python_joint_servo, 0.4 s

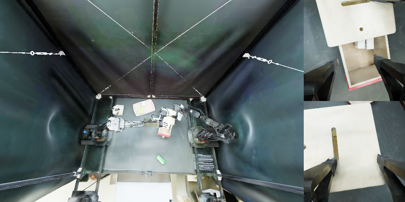R joints -54 -20 54 56 28 -79, 203 -206 121, 22 66 -72, 95 -31 1, 60. L joints 3 34 -34 18 71 -71, 87 -106 159, 31 -30 -90, -36 -91 18, 55. Camera -218 15 1241, 44 -2 -90, 2 -100 3
right.servo_j([-0.943, -0.356, 0.948, 0.986, 0.494, -1.371])
right.gripper.move(0.060)
left.servo_j([0.054, 0.600, -0.595, 0.317, 1.246, -1.244])
left.gripper.move(0.055)

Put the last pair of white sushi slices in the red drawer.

right.servo_j([-0.935, -0.339, 0.964, 0.962, 0.499, -1.372])
left.servo_j([0.191, 0.471, -0.429, 0.194, 1.196, -0.899])
